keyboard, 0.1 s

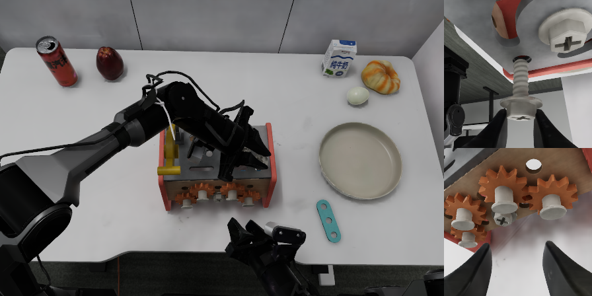R 62 735 158, -39 48 78, 80 60 4, 39. L 93 638 266, 73 66 -17, 29 -7 95, 19. Camera 851, 2 91 41, 100 -3 0

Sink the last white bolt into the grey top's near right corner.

R> x1 L> f3 x19
